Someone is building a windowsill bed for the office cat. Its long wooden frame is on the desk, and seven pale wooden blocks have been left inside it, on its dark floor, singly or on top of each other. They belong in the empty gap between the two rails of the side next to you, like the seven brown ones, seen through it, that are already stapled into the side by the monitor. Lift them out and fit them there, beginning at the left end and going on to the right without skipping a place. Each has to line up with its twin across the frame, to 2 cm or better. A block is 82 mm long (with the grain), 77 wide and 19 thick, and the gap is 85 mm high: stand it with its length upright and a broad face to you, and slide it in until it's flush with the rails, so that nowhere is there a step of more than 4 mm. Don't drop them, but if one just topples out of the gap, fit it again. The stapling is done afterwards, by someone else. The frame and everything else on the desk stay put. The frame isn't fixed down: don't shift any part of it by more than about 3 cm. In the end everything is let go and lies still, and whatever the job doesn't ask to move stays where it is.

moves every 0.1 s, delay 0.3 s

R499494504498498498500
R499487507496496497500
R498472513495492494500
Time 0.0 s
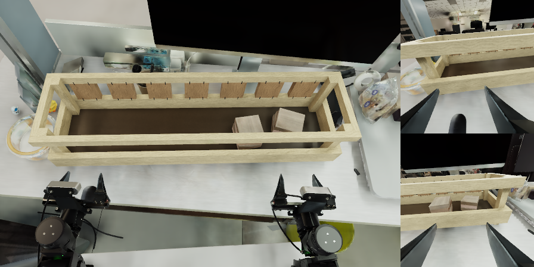C562 R573686316499510600600505501087 L425690317505515599600500495087

R497464518493488492500
R496463522491486490500
R495466523489485490500
R496472525488485490500
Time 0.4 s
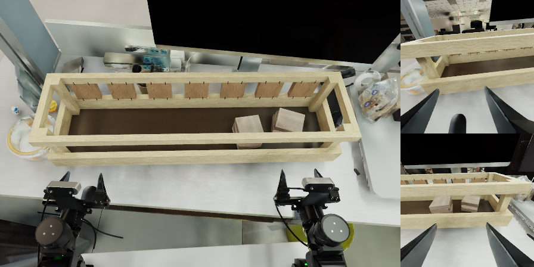C562 R573679320493520598600499508087 L425690317505515599600500495087

R497475526488484490500
R498481528488484490500
R498485528488484490500
R498491530488484490500
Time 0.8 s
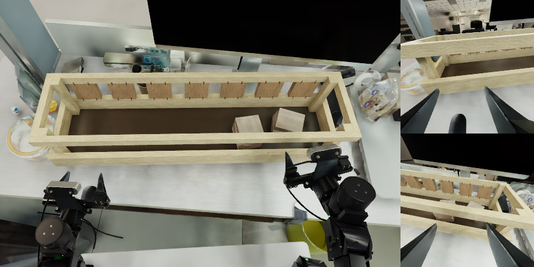C562 R573668330480534592597492524087 L425690317505515599600500495087

R499495531488484491500
R499500531488484491500
R499503530488483492500
R499507530488483492500
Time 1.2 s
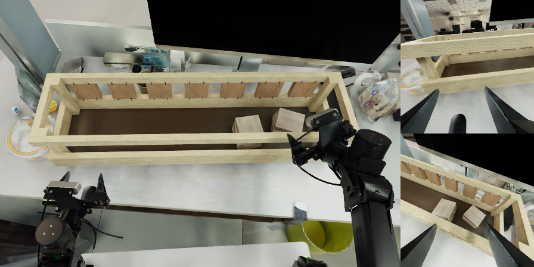C562 R573662342469551580589487543087 L425690317505515599600500495087

R499511529488483492500
R500515527487483492500
R500517525487483492500
R499521520487483492500
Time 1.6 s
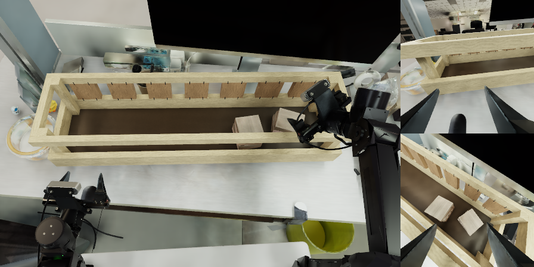C562 R574664356461566564578486562087 L425690317505515599600500495087

R500523516488483492500
R502528509488483492500
R503529503488484492500
R502519498491489495500
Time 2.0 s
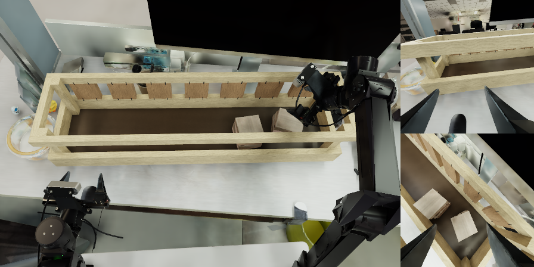C562 R575671368457579544562490578087 L425690317505515599600500495087

R501516493493491496500
R501513492495491496500
R501515493495492496500
R500513494495493497500
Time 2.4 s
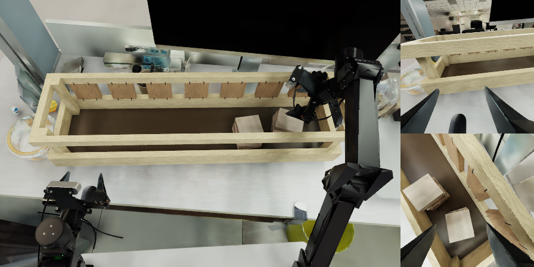C562 R576680371458587527548496588087 L425690317505515599600500495087

R500508495497495498500
R500506495498497499500
R500506496
R500505497499498499500
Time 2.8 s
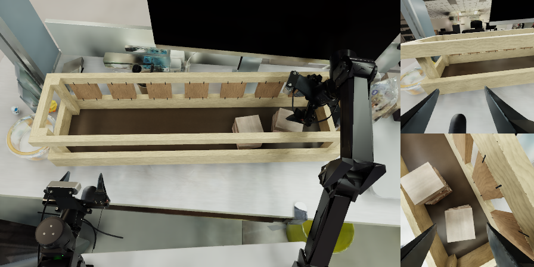C562 R577686370460590519540498592087 L425690317505515599600500495087

R500503498
R500503497
R500501497
R500496498
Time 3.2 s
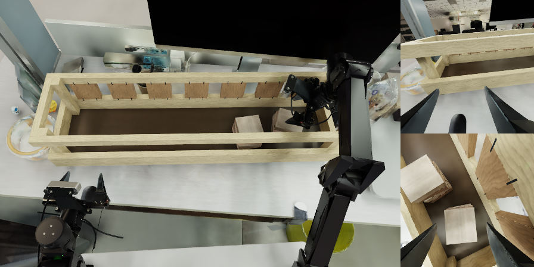C562 R577689370461590516538500593087 L425690317505515599600500495087

R499494498
R499495498
R500495498
R500495498
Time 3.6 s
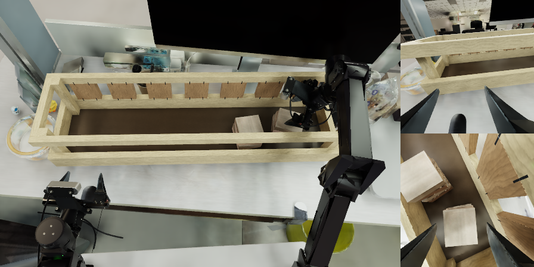C562 R577691370461591516537500593087 L425690317505515599600500495087

R500496497
R499497498
hold
hold
hold
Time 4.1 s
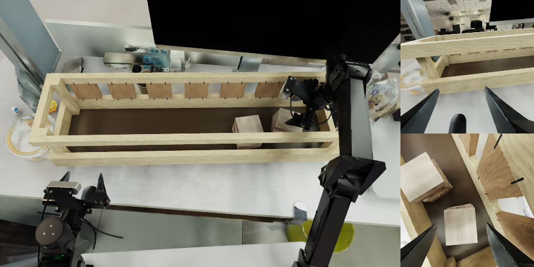C562 R577690369461591516537500593087 L425690317505515599600500495087

hold
R500505502504501501500
R500509505508501503500
R500512504505498503500
R500514501500495502500
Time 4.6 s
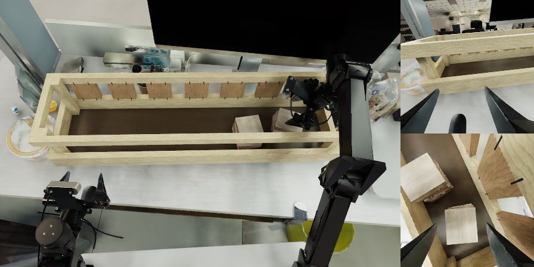C562 R577690369461591516537500593087 L425690317505515599600500495087

R499519496496495501500
R498522495495495500500
R499519498497497500500
R500518499
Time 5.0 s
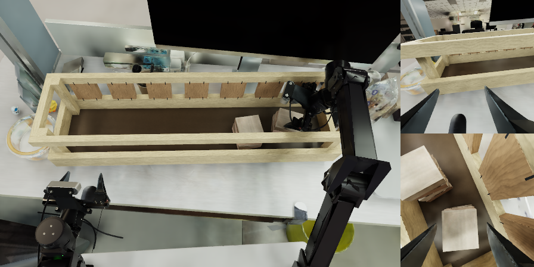C562 R577695369459589517534497594087 L425690317505515599600500495087

R500514500
R501509501
R501505502
R500503501
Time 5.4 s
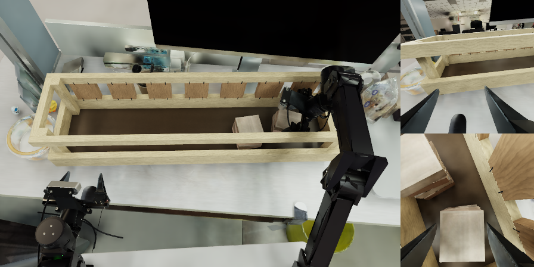C562 R576701368458590513531501595087 L425690317505515599600500495087

R500503500
R500503500
R501502501500500500460
R501501501500500500460
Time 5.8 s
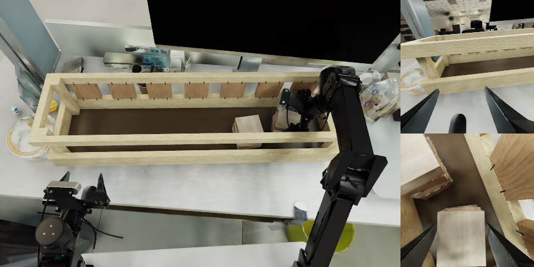C562 R576702368458590513531501595087 L425690317505515599600500495087

R500500500500500500460
R500500500500500500460
R499491501500500500460
R498482502
